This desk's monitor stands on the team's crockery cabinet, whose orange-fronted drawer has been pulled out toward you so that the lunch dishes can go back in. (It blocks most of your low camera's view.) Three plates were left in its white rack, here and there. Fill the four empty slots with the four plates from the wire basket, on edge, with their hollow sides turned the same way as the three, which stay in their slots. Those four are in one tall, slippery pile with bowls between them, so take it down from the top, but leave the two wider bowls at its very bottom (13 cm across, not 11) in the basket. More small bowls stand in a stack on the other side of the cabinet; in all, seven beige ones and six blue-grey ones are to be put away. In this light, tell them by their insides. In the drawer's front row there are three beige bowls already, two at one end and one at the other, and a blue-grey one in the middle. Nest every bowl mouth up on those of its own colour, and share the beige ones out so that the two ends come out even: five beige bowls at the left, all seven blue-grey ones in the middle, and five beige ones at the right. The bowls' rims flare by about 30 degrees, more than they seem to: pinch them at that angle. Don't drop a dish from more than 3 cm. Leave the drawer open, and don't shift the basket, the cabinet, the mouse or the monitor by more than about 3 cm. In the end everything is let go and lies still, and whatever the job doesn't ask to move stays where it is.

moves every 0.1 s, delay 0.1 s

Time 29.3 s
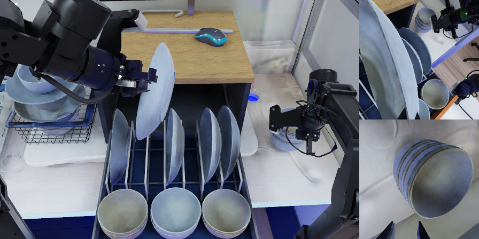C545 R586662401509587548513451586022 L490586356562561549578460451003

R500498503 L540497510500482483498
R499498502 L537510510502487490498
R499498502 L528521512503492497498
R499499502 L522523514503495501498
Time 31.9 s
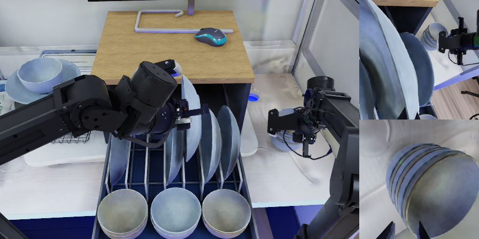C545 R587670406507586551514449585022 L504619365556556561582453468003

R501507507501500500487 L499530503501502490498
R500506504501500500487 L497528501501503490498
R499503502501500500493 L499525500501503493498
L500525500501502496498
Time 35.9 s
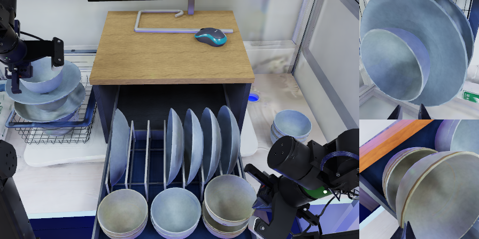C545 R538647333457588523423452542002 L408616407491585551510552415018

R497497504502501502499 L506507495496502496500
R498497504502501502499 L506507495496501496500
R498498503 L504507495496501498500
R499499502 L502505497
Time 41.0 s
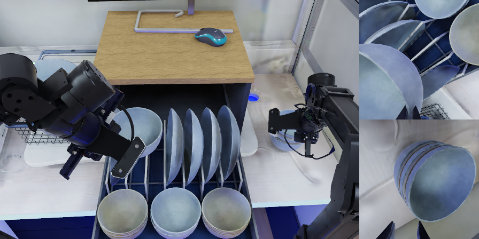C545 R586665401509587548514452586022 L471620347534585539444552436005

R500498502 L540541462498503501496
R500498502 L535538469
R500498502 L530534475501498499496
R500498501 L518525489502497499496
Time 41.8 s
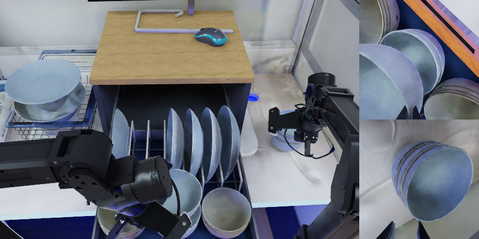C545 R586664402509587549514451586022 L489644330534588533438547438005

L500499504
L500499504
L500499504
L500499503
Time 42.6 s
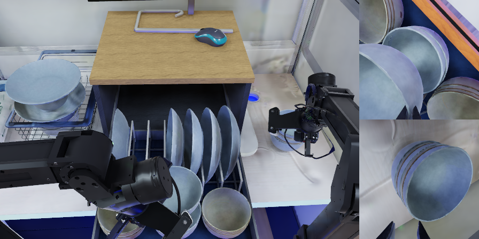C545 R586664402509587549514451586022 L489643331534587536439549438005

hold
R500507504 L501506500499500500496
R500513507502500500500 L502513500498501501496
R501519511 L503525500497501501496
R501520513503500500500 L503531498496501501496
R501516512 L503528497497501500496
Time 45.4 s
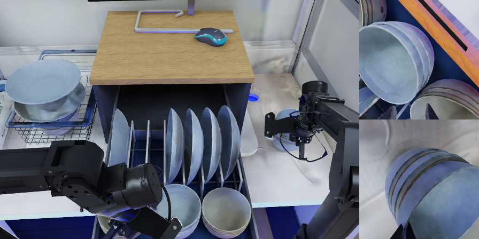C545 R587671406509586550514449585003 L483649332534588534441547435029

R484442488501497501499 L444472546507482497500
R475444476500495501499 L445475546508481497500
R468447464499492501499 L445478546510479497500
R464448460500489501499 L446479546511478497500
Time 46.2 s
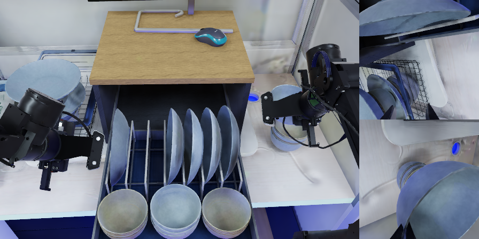C545 R568631383499584555496445584003 L438631364511574566488567427029

R458459455509477502499 L450481549517483499500
R457462457510476503499 L452482551517485500500
R454471459509472505499 L461489548514491500500
R452477461507470506499 L468493545511495501500
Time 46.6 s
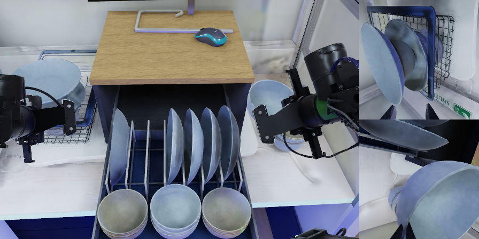C545 R552616365477577560472436571003 L418626380492561579506579439029

R448492463501470503499 L483499533507499501500
R446504465496471500499 L494502524505501500500
R446522467493477495499 L500500513503501500500
R446532469492482493499 L500497506
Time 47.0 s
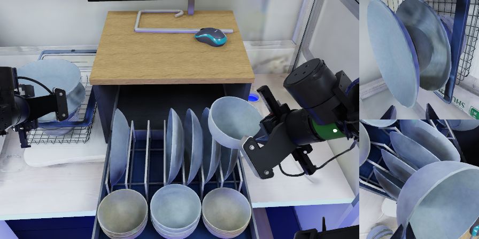C545 R531616346453578541443437553002 L411628392490557582507582443029

R447539472493490492499 L499495503
R447541474495495494499 L499495502
R455538478497499497499 L499496502
R462533482499501499499 L499496502
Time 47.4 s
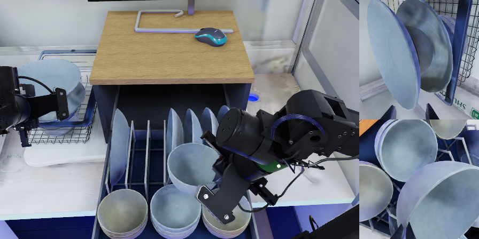C545 R515632336460587529429450550002 L411628392490557582507582444029

R477524491 L499496502
R488518497501502503499 L500498501
R495507501501501503499
R495499502501501503499
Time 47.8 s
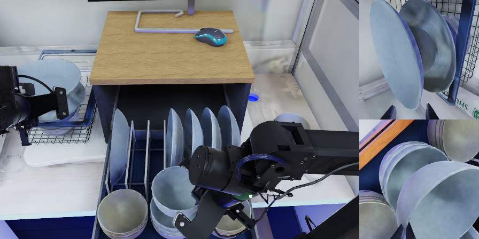C545 R509643332462588528429453552002 L411627392490556582507583445029

R495496501
R496496501
R497497501
R497497501
R497497501
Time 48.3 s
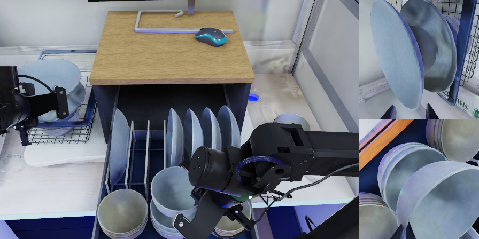C545 R508643332461588529429452552002 L411627392490555583507583445029

R498498500
R499498500
hold
hold
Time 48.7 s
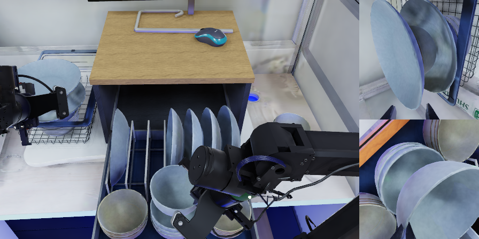C545 R508642332460587529430451552002 L411627392490555583507583445029

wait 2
R500509500501496498499 L499506504
R500519501502492496499 L499512509501500499500
R501528500502491494499 L498520517
R500531499501492495499 L498522522502500499500
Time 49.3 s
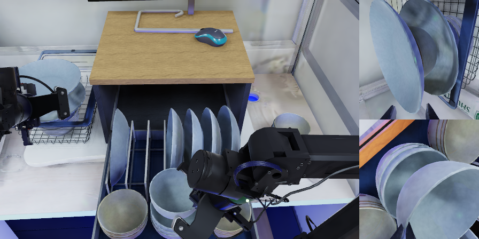C545 R508647333461587529426452547002 L411630395489555583507584446029

R499525498500495498499 L499517521
R499518498500497500499 L500511517
R499509499499498501521 L500507514
R500504499499499500521 L500508511
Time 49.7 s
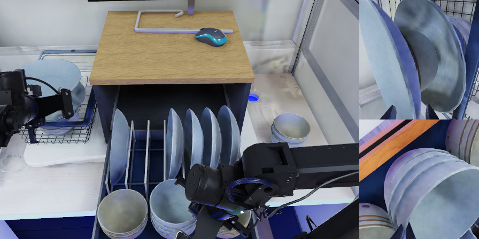C545 R508655333462588529423453543005 L410635402489553584507585447029

R501503498499499499514 L500506506500501500471
R503505497 L500504502499501500471
R503505497498499498500 L501503500499501500484
R503505498498499498500 L501502500
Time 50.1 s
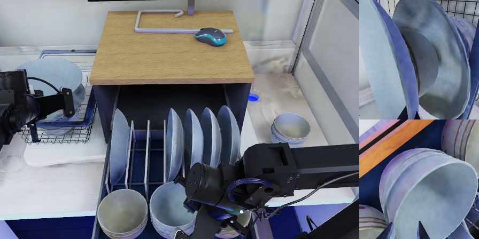C545 R507654333461587530424451543022 L409637404489553584507585447003

R503505497498499498500
R503504498
R505495496
R507487495
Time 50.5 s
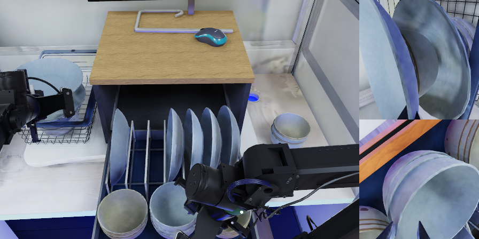C545 R507655332462588528423453543022 L409637404489553584507585447003

R516479500499503499500
R525477507498506499500
R541483520497512498500 L502492499
R551490530495517498500 L503483498
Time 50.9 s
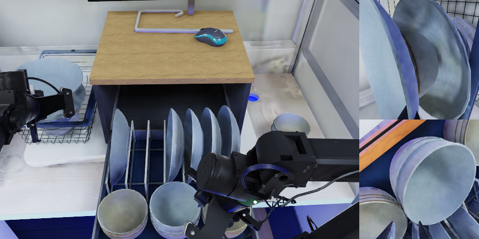C545 R514648334464589528425454547022 L409637404490554584507584447003

R556498536496521498500 L511470489498496491498
R554502538496523498500 L518457483498491483498
R553507538497524499500 L525450477497486473498
R550509538498524500500 L526447475498482467498
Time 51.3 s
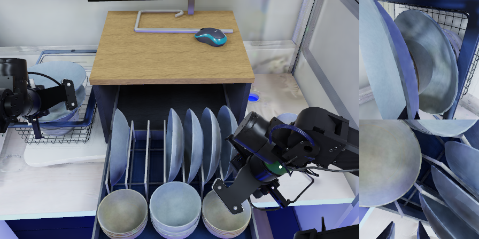C545 R538647352477591535447458574022 L417628397495563577525576440003

R548509539501524501500 L526453473495480464498
R547509542502524502500 L527459472492480463498
R546510544503523502500 L528461472491480463498
R545510545504522502500 L530460472491480463498
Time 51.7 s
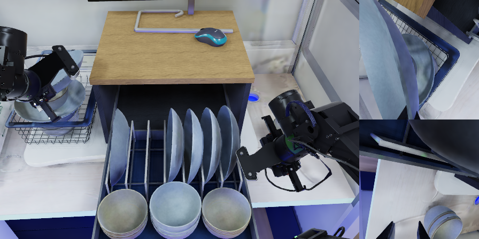C545 R557651368491590542477457588022 L428613387507571570567548444003

R546512547505521501500 L530459474491480463498
R546513549505520501500 L529459475490479463498
R545516550505518501500 L530459475490479463498
R544517550506517500500 L531458476491480463498
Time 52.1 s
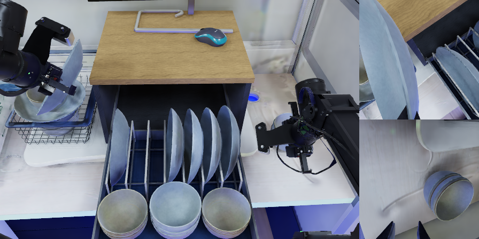C545 R575658386503589545503455589022 L441600377524573564591505460003

R535516544506512500500 L534455475494484463498
R529515538505508500500 L536452476498486464498
R517513527504504500500 L543457476501493467498
R507512518503501500500 L547463478503499471498
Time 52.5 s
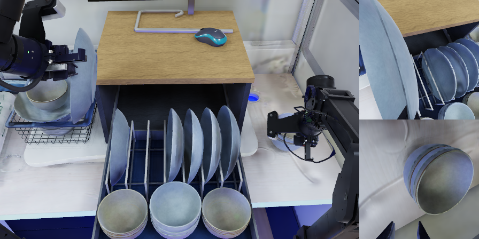C545 R586666400509588547514452587022 L456586365546563563589464472003

R501506509 L551480482503503478498
R500502504 L554493485503504484498
R499499502 L543508494503501491498
R499499502 L532513503504498495498
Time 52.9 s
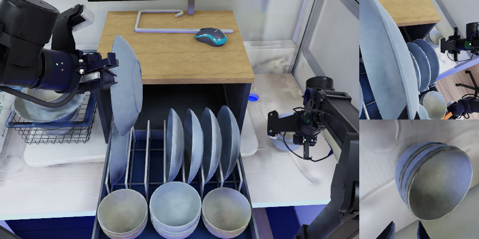C545 R586667402509587548513451586022 L477589357561557555579451464003

L521518511505496500498
L517520515505495502498
L513514513505496502498
L509506511505497500498
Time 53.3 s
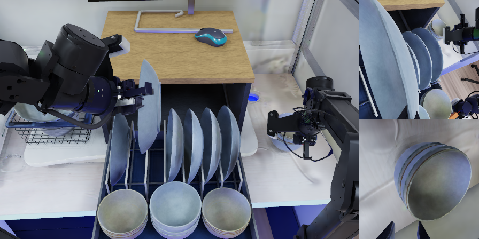C545 R586667402509587548513451586022 L484602359555563554583457465003

L505494510506497497498
L502488509506496496498
L500485508506496496498
L499486508506496496498
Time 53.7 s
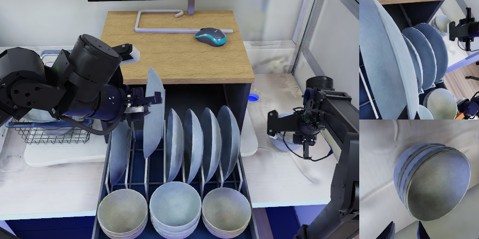C545 R586667402509587549513451586022 L485604359554564555584459465003

L499486507505497496498
L500486507505497496498
L499488506504497496498
L499492504503498498498
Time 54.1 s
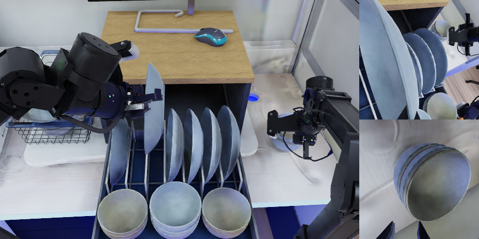C545 R586667402509587549513451586022 L485602361555560558584458465003

L499496501
hold
hold
hold
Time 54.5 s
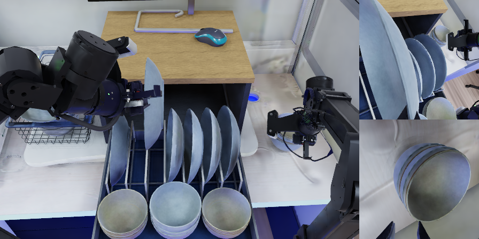C545 R586667402509587549513451586022 L485601361555559559584458465003

hold
R501507503501500500500 L499508502500500498498
R503513506 L498517503500500497498
R503519509502500500500 L498532505500499495498
R504521511 L499542506500499493498
R504517511 L500543505499500491498
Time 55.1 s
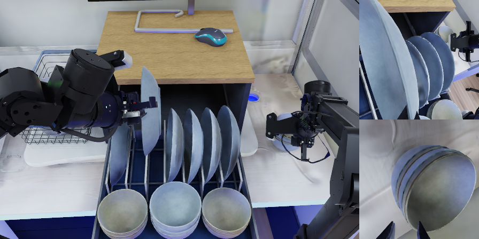C545 R587673405508586550513449585022 L482613363555557561583455468003

R503513508 L501539505500501490498
R502508505501500500487 L499533503501502490498
R501506503501500500487 L497530502501502490498
R501504501500500500493 L499526501501502492498
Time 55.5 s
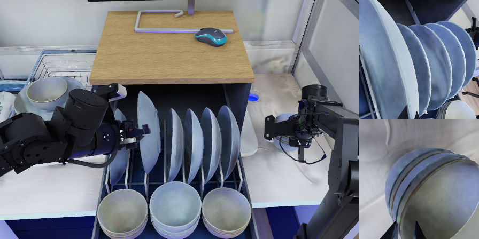C545 R587677408508586551513448585009 L480629364559552562579447468003

R501502500 L501524501501502494498
R501501499500501500492 L505520500500502499498
R501501499500501500492 L508517500500501503498
L508513501500501505498
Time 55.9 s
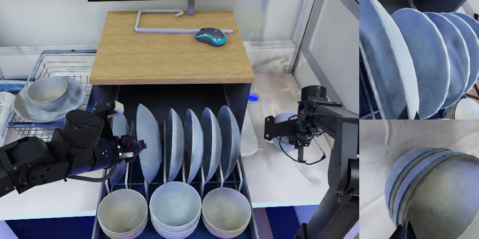C545 R587677408508586551514448585003 L480637364561550561578446467003

L507511500500501505498
R500494499 L505505500500501502517
R500487498 L503501499500501500517
R498471496 L502503497498501500512
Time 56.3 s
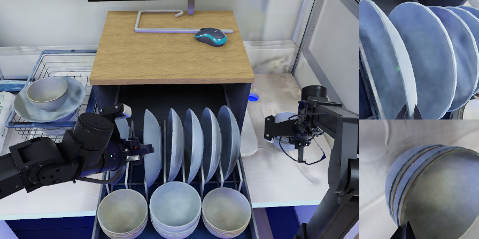C545 R587677408509586550514449585002 L482638366559551563579449467011

R497457497 L499513494495502504500
R493453492502498500499 L494511489495502505500
R490456485503498500499 L489508485495502505500
R483460470501494500499 L482497481496502504500
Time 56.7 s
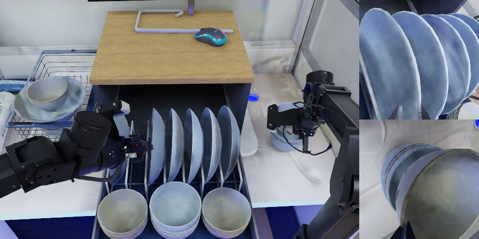C545 R586663405508586550513449585002 L481636365559550563579449466018

R478460460500491499499 L477490480498502505500
R474463453499488499499 L468486488502505514500
R473468449498487499499 L461487498507508524500
R472473447498485499499 L456493509508511533500
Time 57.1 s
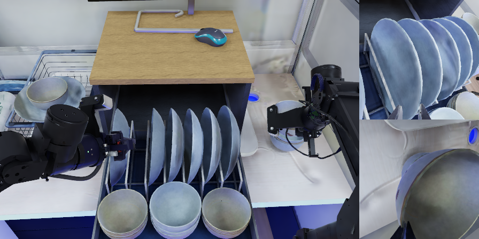C545 R578649389503586551503449586002 L472627361557551565582457462018

R472474446499484499499 L455500515507513538500
R472476446499481499499 L456509521504514540500
R472478446500480499499 L457513523501515540500
R471480447500476499499 L457513525499517539500
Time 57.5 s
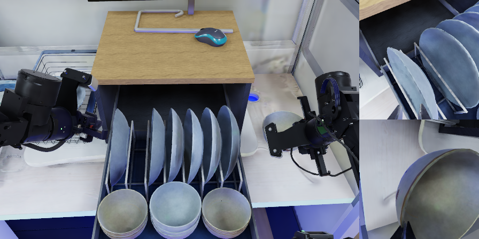C545 R568640368493587549484450585002 L454621370538564567587500451018

R471482449500473499499 L458513525497518538500
R472485454501469499499 L459513525496520536500
R473489458501468500499 L459513526494522534500
R472494465501466501499 L459514528492523532500
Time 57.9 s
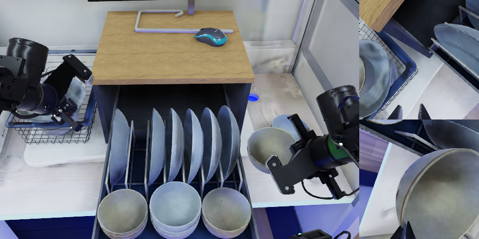C545 R557633348476586544453450573002 L436622383514576563568538438018

R472498471500466502499 L460514528491524530500
R469507480500472502499 L461517529490524527500
R464514486500476502499 L462518530489524526500
R468519494500491501499 L468522526490519519500
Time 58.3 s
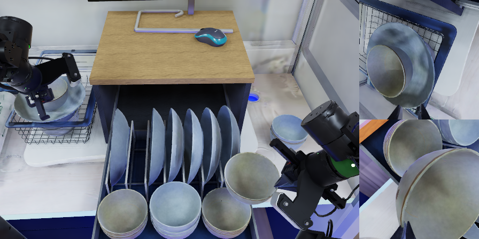C545 R545636335457587524423450541002 L416625399497584555526554420018

R472521499500502501499 L474525522492514513500
R483518502501506502499 L487524513494508505500
R492513505502506503499 L498522508496504500500
R496504506502504503499 L503517500496502498500
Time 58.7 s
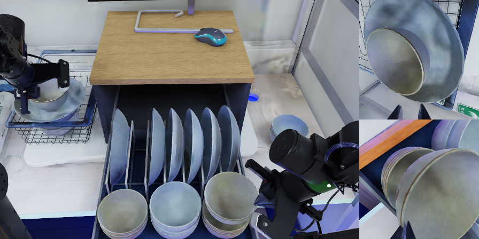C545 R538644333457588522422452541002 L408631406491585552511553416018

R497499505502502502499 L504512497495501497500
R497497504 L504509494495501497500
R497497503 L505509493495501497500
R497497503 L505509493495501497500
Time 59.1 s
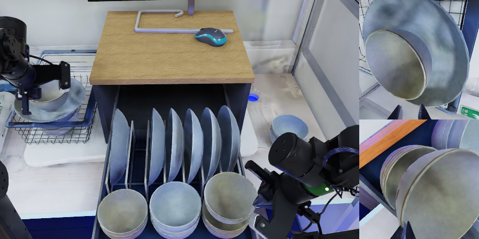C545 R538645333457587523424451543002 L408632408491585552510553416018

R497497503 L504509493495500497500
R498498503 L504508494496500497500
R499498502 L503505496497500498500
L502503498
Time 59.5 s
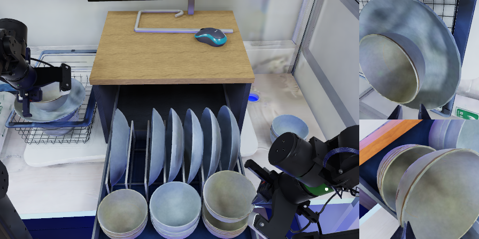C545 R538645334456587525424450542002 L409634406493587549510549414018

hold
hold
hold
R499505500498503501499 L499506504501500500500
R500511500496506501499 L499513508
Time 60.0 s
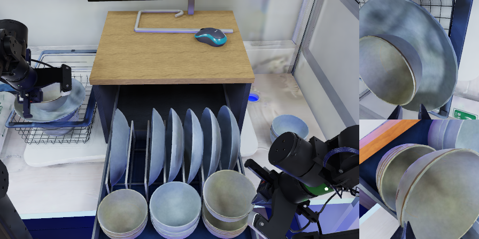C545 R537645334456586525425450543002 L409635406494587548511549413018

R500521499494510501499 L499518512502500499500
R500528498493511501499 L499519515503500499500
R499527499494509501499 L499516514
R499522499496506502499 L499511511
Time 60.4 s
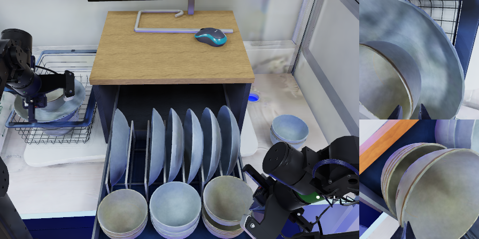C545 R538654334460588525431453555002 L409643410495587549511549414018

R499516499498503502499 L499507507502500500490
R499513498 L499505505501500500490
R499507499499500500521 L499502504501500500495
R499503499499500500521 L499501503
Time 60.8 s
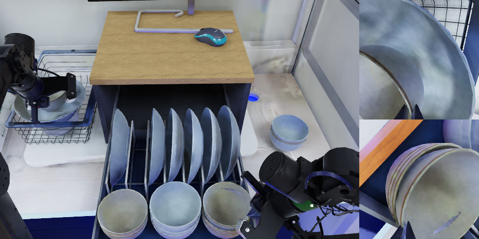C545 R537659334459588525433452557005 L409645412495587550511550414008

R501502499499500500514 L500500502
R503503498
R503504497
R503504496498499498500
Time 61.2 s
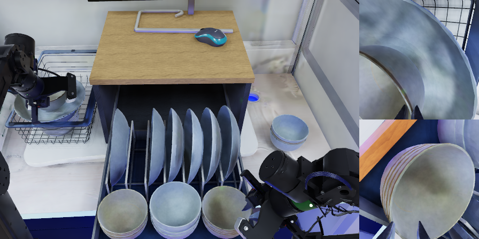C545 R537658335457587526435451558022 L409645412495586550511550414007

R503504497
R503504497 L500499501500500500493
R502503498 L500499500500500500493
R501502499
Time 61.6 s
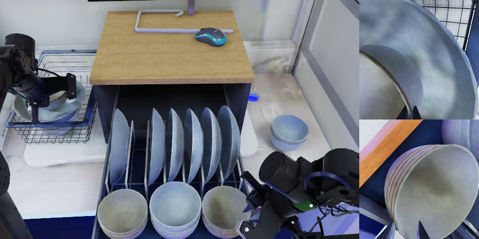C545 R537659334458587525434452558022 L409645412495586550511550414005

hold
hold
R504492498
R507484496
R516479505500508497500 L500491499
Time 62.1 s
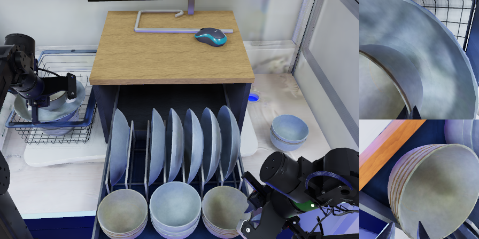C545 R538658334459588524433453558022 L409645412495586550511550414004

R525480515500516494500 L500483499
R533489530501526492500 L502469498
R538496540502532491500 L503460496
R539502547502533492500 L509461482500503501496
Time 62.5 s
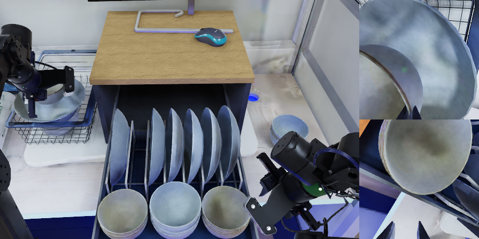C545 R550652344476591535453458577022 L409635411495586550511550414004

R538505551502531494500 L514466469499506501496
R537508556504527497500 L521472452497511501496
R538510559504525499500 L525471443498515501496
R539511562506522500500 L529476438499519501496
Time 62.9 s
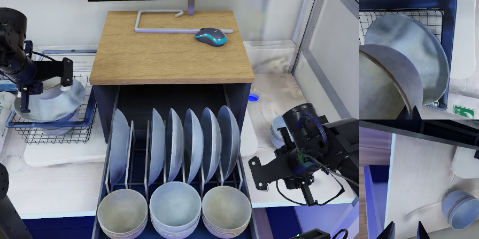C545 R565655364499591541486459590022 L417623396500588548501548412004

R540511564507519501500 L529481438500521501496
R540513564508516502500 L529487439501523500496
R540513565509513502500 L529490440502524499496
R533513558508509502500 L530493441504526498496
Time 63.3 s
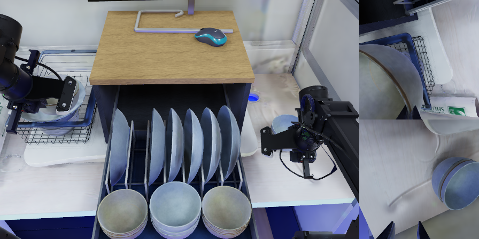C545 R578662384507590543507456590022 L427617375511587548480549415004

R527513551507505501500 L531495442506527497496
R516512534505502500500 L533500444506530497496
R508511522504500499500 L533504447505532496496
R502505511503499500500 L534516453502532497496
